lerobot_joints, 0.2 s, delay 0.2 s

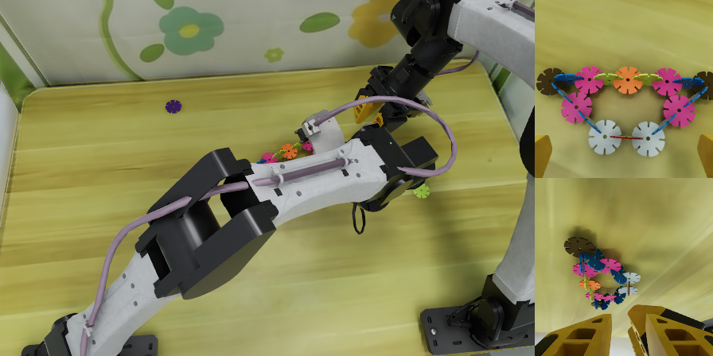R joints 11 118 96 -75 -29 75, 344 -161 110, -21 46 -86, -92 -40 1, 21. L joints -66 134 110 -67 -43 -91, 284 -57 80, 62 29 -73, 41 -91 -1, 93. Camera -54 79 736, 43 -8 -90, -9 -99 4
{"right_j1.pos": 10.8, "right_j2.pos": 118.1, "right_j3.pos": 95.8, "right_j4.pos": -75.4, "right_j5.pos": -29.1, "right_j6.pos": 75.3, "right_grip.pos": 22, "left_j1.pos": -66.3, "left_j2.pos": 134.4, "left_j3.pos": 110.5, "left_j4.pos": -67.2, "left_j5.pos": -42.6, "left_j6.pos": -91.1, "left_grip.pos": 99}

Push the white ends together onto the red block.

{"done": true}
